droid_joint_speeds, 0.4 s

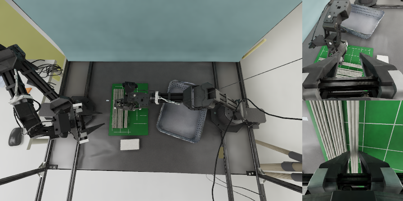R joints 0 52 -36 1 59 84, 28 153 29, -2 29 -96, 4 -96 -29, 17. L joints -60 -38 48 65 77 -87, -73 210 266, 31 -83 -46, -95 -28 -12, 39. Camera -141 -5 809, 27 1 -96, 2 -100 0

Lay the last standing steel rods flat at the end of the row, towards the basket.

[0.00, 0.08, -0.10, 0.00, 0.02, 0.00, 0.84, 0.00, 0.00, 0.00, 0.00, 0.00, 0.00, 0.38]
